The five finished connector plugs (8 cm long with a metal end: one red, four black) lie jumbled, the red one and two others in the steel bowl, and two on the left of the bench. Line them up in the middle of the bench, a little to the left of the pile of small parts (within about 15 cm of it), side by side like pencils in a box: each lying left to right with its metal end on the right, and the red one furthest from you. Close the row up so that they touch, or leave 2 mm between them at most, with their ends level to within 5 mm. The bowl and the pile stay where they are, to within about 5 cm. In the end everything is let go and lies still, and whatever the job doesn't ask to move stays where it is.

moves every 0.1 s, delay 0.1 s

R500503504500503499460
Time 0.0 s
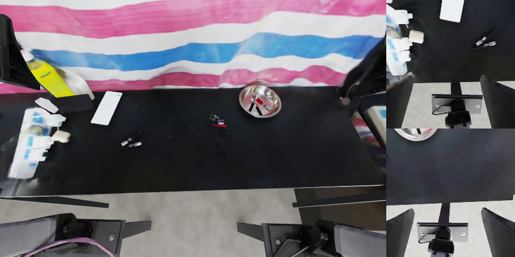C564 R588567307498588547600503499087 L412567312501586550600498502087

R499505507500506498460
R484519526501512499475
R470531542501517500500
R458553554500523502500
R456568559500529503500
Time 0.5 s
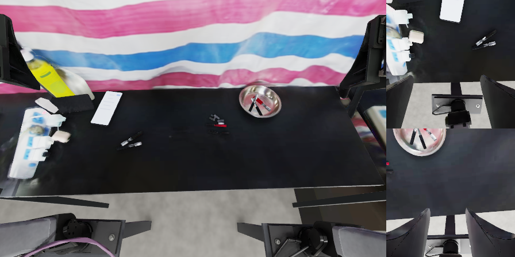C564 R581573318502586551600502493045 L412567312501586550600498502087

R455578559500532503500
R457581558501533503500
R465577549502530501500
R472573540503527500500
R485561523502520499500
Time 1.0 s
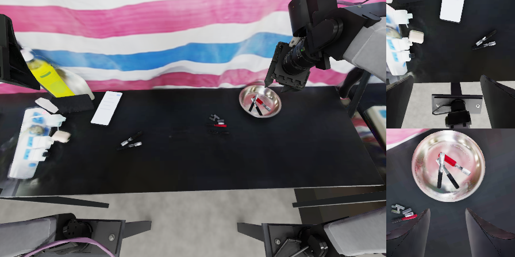C564 R560606344513586549593506465045 L412567312501586550600498502087

R494553512502514499500
R501541504502509499500
R502533501501506498500
R499524498499502499500
R495518498499499500500
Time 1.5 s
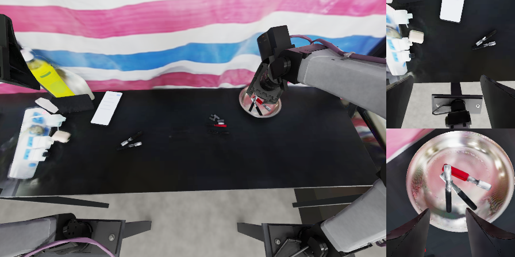C564 R558626348519586548588508453045 L412567312501586550600498502087

R495511498
R495507498
R495505499
R495504500
R495504499
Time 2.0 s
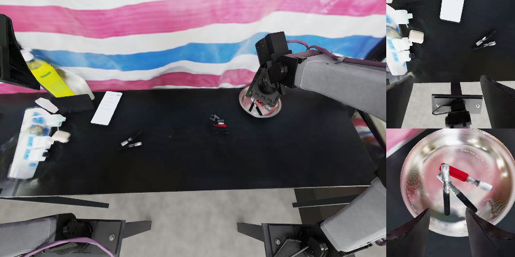C564 R558628348519586548588508453045 L412567312501586550600498502087

R495504500
R495504500
R495504500
R495504500
R495504500
R496504499
R497503499
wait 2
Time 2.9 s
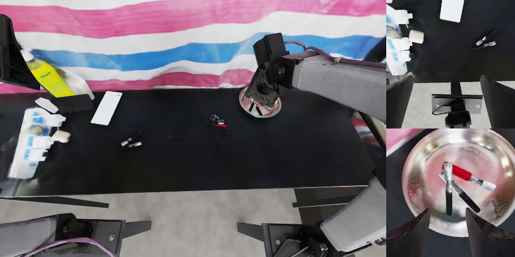C564 R557629348518586548588508453045 L412567312501586550600498502087

hold
R501497504500502497479
R503493509501504494479
R503500511501505492488
R502504515502505492500
R505512508501505493500
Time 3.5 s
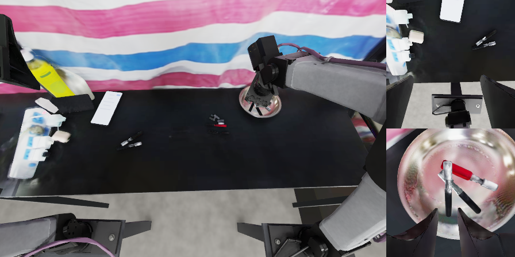C564 R556632348522587545588502453024 L412567312501586550600498502087

R507518502501504495500
R504511501501502498500
R501508497499500500500
R500504499
hold
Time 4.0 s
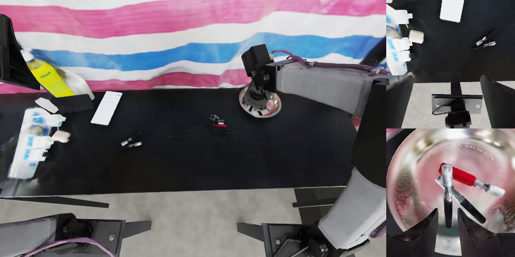C564 R556638348525586544588499452024 L412567312501586550600498502087

hold
hold
R501500500500500500476
R500499500500500500476
R500499500500500500490
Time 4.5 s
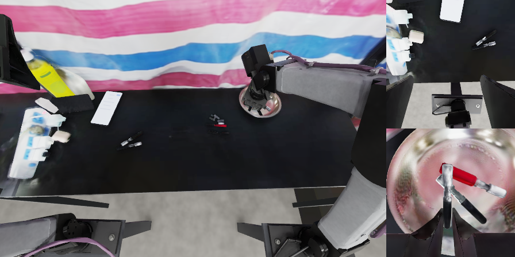C564 R556638348525586544588499452010 L412567312501586550600498502087

R500499500500500500492
R499479506504500501492
R497459512509500502492
R497444511509500502492
R497430511509500503492
R497427508511503503492
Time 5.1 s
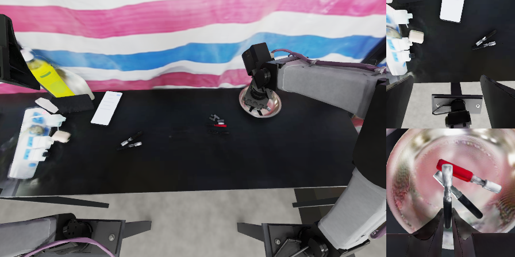C564 R556635347525587542588497452009 L412567312501586550600498502087

R497433503511507502492
R490459474503514503492
R483480451498519505492
R473496439496524510492
R469507434496527514492
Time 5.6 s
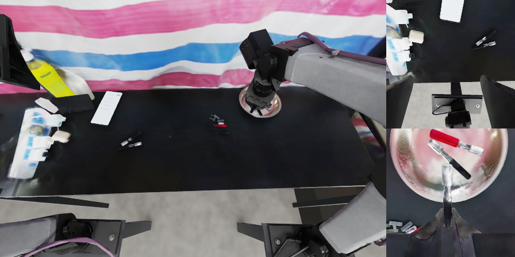C564 R553624338527589536584496446009 L412567312501586550600498502087

R472517450498526514492
R476522463501523513492
R486525480500517508492
R493524489499512504492
R497513498500507502492
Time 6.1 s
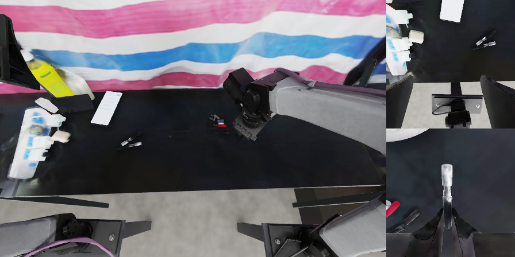C564 R543636315524595520568498427009 L412567312501586550600498502087

R500508498499504500492
R500502499500502500530
R500499500501500500530
R497482506504500502523
R495466511508500503500
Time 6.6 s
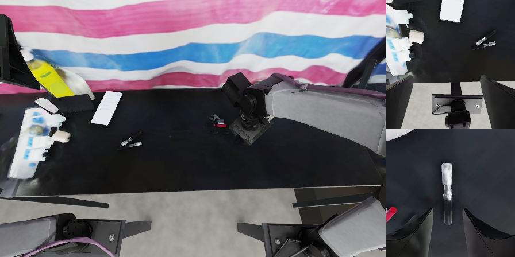C564 R543639315524595519565498424038 L412567312501586550600498502087

R494458511508497504500
R493451513509493504500
R499464511508479502500
R506481507505465500500
R508489502504449497500
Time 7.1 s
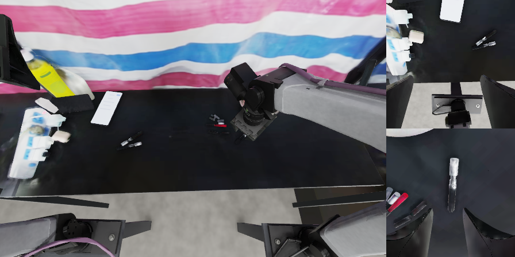C564 R541631317520595526573503432038 L412567312501587550600498502087

R509493496502438494500
R507490497502431494500
R505488498503428495500
R504489499504426495500
R503489499504425496500
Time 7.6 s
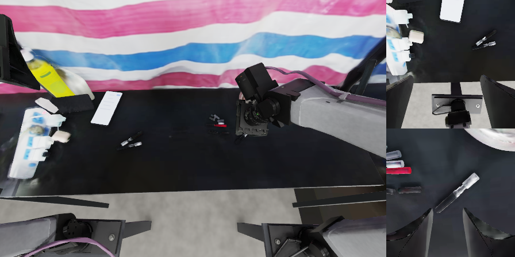C564 R542632317498594535600502500038 L412567312501587550600498502087

R500492502504424498500
R497493506503424500500
R496493506503423501500
R493492508504423503500
R492489511507423506500
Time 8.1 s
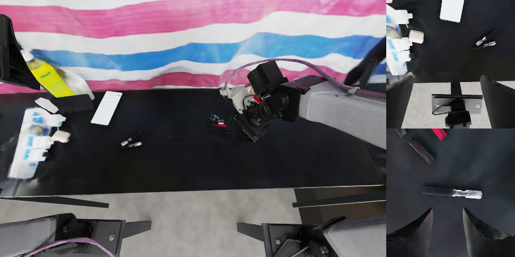C564 R544633314475595516562502579038 L412567312501587550600498502087

R491488513508423508500
R492488514508424510500
R492489515507425510500
R492495516508433509500
R491500516509441507500
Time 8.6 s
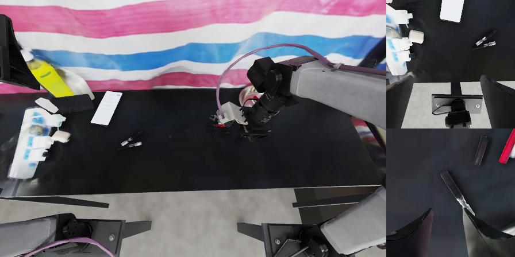C564 R544633313469594483475509596038 L412567312501587550600498502087

R494511510507458506500
R498520504504473504500
R499516502503485502500
R501510499501492501500
R498502497500496502500
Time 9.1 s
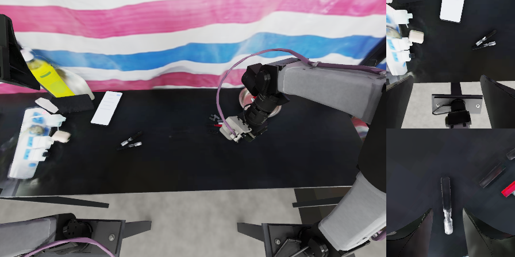C564 R543639315473593474437503578038 L412567312501587550600498502087

R494499498499498504500
R495499497499499503500
R495499497499499503500
R495499498499499503500
R496499498499499503500
R496499497499499503500
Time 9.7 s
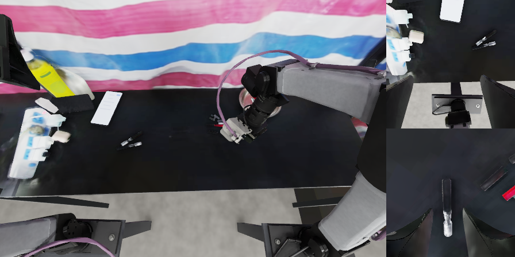C564 R543639315472593474435502576038 L412567312501587550600498502087

R496499498
R496499498
R496499498
R496499498
R496499498
R497499498
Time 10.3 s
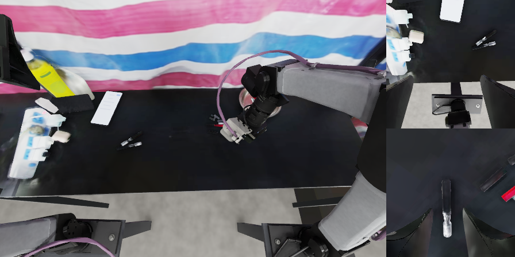C564 R542639315472592474435501576038 L412567312501587550600498502087

R498499498
hold
hold
hold
R501500499500500500462
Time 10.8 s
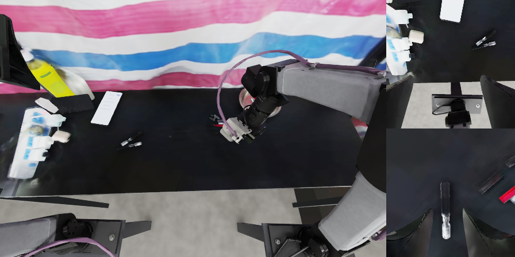C564 R542639315470592473435501576038 L412567312501587550600498502087

R501500500500500500462
R501499501500500500483
R501499501500500500492
R501499501500500500492
R501499501500500500492
R499481507504500501492
R497464513508501502492
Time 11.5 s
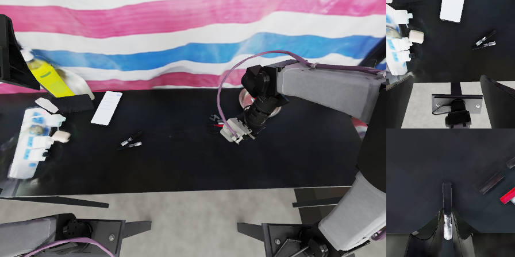C564 R542639314470592473434501575009 L412567312501587550600498502087

R492453515509503503492
R488446517510506503492
R467464517506516502492
R447486518502525501492
R430495519500535500492
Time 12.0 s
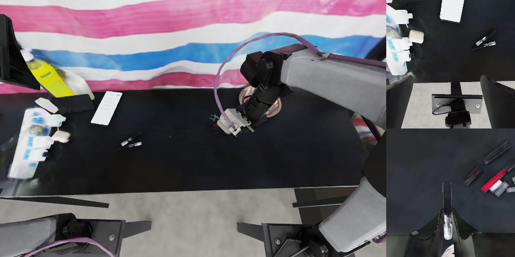C564 R536629317468592478438498579009 L412567312501587550600498502087

R424498519498543499492
R424495517497548499492
R426492517497550500492
R442498515497544500492
R456506514498538500492
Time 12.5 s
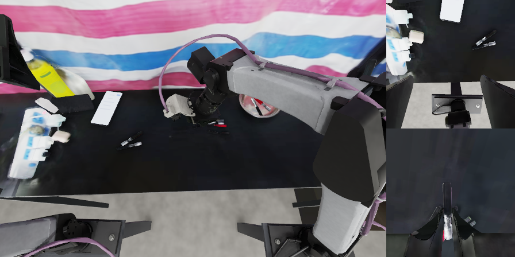C564 R506630323462592492471496596009 L412567312501587550600498502087

R481517508497527497492
R497524504497518496492
R503515504499512496492
R505508503500508497492
R502503502500504499492
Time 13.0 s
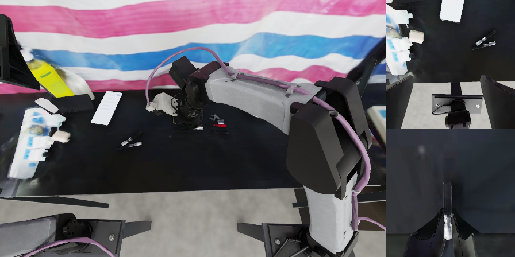C564 R495638323462593499501501600009 L412567312501587550600498502087

R498501500500501501492
R498500501
hold
hold
hold
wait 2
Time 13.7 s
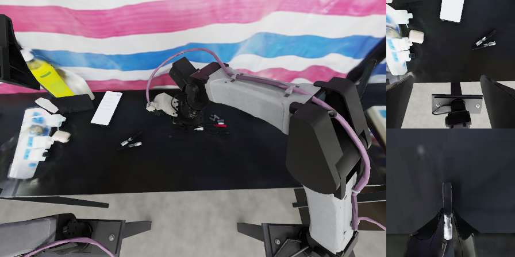C564 R495638323462593499502502600009 L412567312501587550600498502087

hold
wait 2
R500500499500500500514
R501499499500500499509
R498493502501500500506
R496487505502500501500
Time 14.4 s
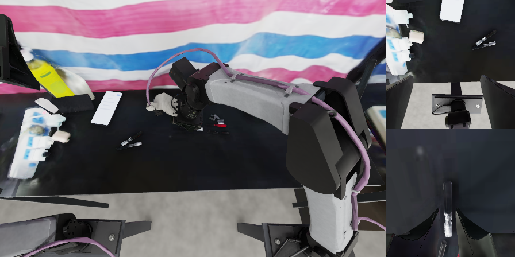C564 R495638323462593499502502600019 L412567312501587550600498502087

R495460506505500504500
R494433508508500506500
R510432513507506507500 L505502501499504500460
R525435518506511508500 L510505501499507500460
R547450527506519510528 L531519504496523501475
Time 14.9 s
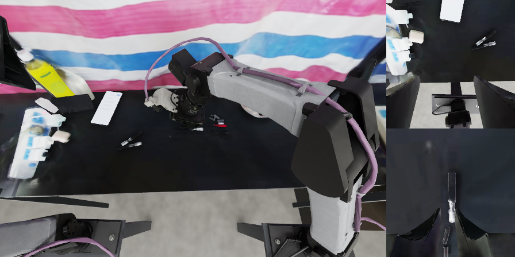C564 R497629323462593499503503600018 L412567312501587550600498501059

R566467536506526510528 L552532507493539502500
R579480536505530510516 L569550510492553503500
R581485532504530510500 L575564512491560503500
R580484529505530510500 L567579509491555504500
R579482529506529510500 L557584506493548504500
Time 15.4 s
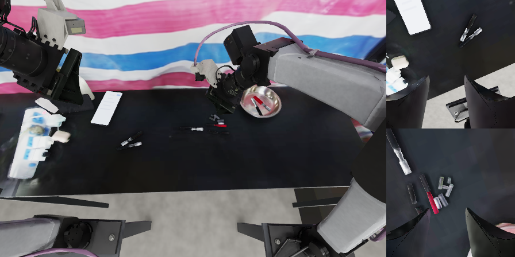C564 R524624337455587520539499592045 L434584316520591535586500449045

R578481529507529510500 L536579500495533502500
R579482530508529510500 L521574497497521501500
R572495525504527508500 L509565495497511500500
R565507521501525507500 L506558494497507499500
R545507514500518505500 L505547494497504499500
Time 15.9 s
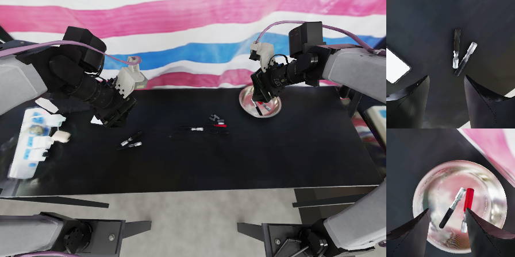C564 R557623351459580544572499569045 L445616319526593524564501423045

R529508508499512504500 L505539494497503498500
R514513502498506502500 L505527495497503498500
R507516501499503501500 L506519495498503498500
R500513499500500500500 L506512496498503498500
R495509498500498499500 L506508496498502498500
